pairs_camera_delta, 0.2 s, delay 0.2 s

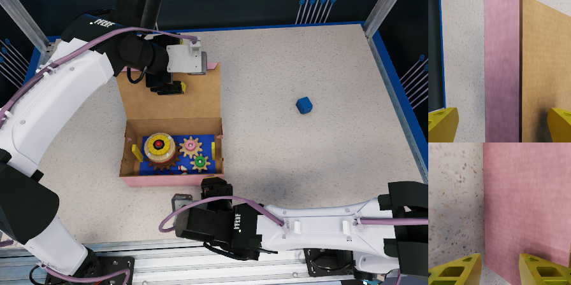R -11 117 652, -25 -30 92, -4 -95 -32, 29. L -79 -171 613, 41 -6 91, 2 100 6, 69. Camera 696, -1 -42 -91

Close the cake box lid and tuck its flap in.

R: position x=+0 y=+0 z=+0 grip=+1 | L: position x=+2 y=-1 z=+7 rotation rx=+0.1 ry=+0.2 rz=-0.2 grip=+1
